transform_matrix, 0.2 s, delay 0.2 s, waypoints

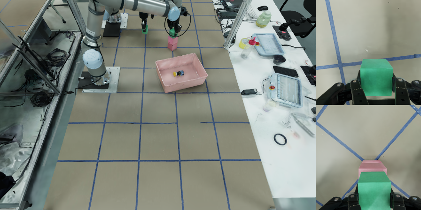R 547 -8 147, 0 0 -100, 65 -76 0, 47. L 307 151 72, 0 0 -100, -8 -100 0, 49. Camera 419 -1153 984, 0 50 -87, 100 0 0
right matrix: 0.760 0.650 0.002 0.547 0.650 -0.760 0.001 -0.008 0.002 0.001 -1.000 0.147; gripper: 0.047
left matrix: 0.996 -0.084 -0.002 0.307 -0.084 -0.996 -0.003 0.151 -0.002 0.004 -1.000 0.072; gripper: 0.049

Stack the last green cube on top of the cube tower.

right matrix: 0.760 0.650 0.002 0.548 0.650 -0.760 0.001 -0.008 0.002 0.000 -1.000 0.150; gripper: 0.087
left matrix: 0.996 -0.093 -0.002 0.308 -0.093 -0.996 0.002 0.151 -0.003 -0.002 -1.000 0.073; gripper: 0.008
